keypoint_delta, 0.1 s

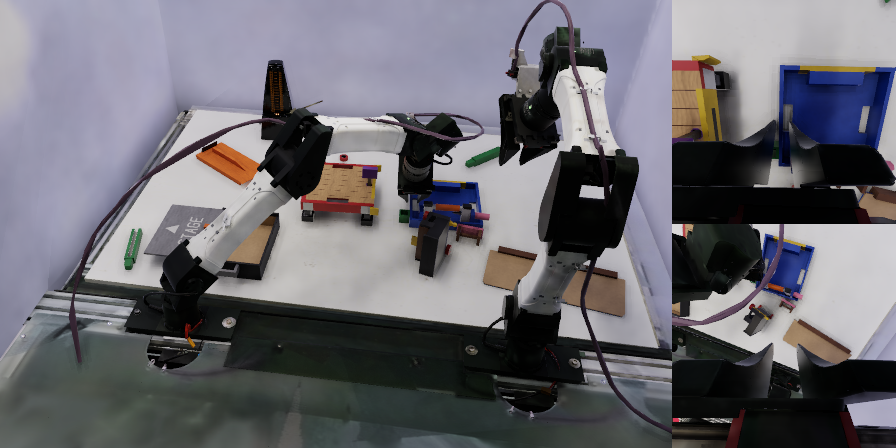R 325 609 941, -21 81 54, 97 13 19, 36. L 177 829 1117, 6 76 64, 100 -1 -8, 21. Camera 863, 0 63 77, 100 0 0

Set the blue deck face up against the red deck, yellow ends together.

R500500500496500499505500501 L499509505497502498507501499
